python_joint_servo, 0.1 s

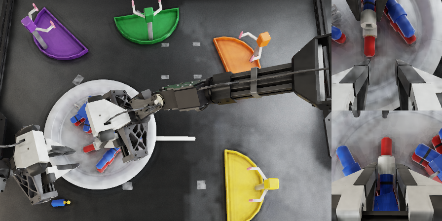R joints -6 36 1 58 19 -76, -7 142 39, -23 67 -71, 94 35 2, 18. L joints -40 -5 71 92 36 -143, -49 203 47, 23 -66 -72, -94 -34 0, 26. Camera -160 2 802, 28 0 -96, 0 -100 0
right.servo_j([-0.096, 0.629, 0.016, 1.011, 0.339, -1.331])
right.gripper.move(0.018)
left.servo_j([-0.693, -0.090, 1.240, 1.605, 0.633, -2.497])
left.gripper.move(0.026)

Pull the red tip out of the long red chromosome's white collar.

right.servo_j([-0.094, 0.654, 0.024, 1.006, 0.346, -1.336])
right.gripper.move(0.000)
left.servo_j([-0.623, -0.076, 1.249, 1.726, 0.614, -2.556])
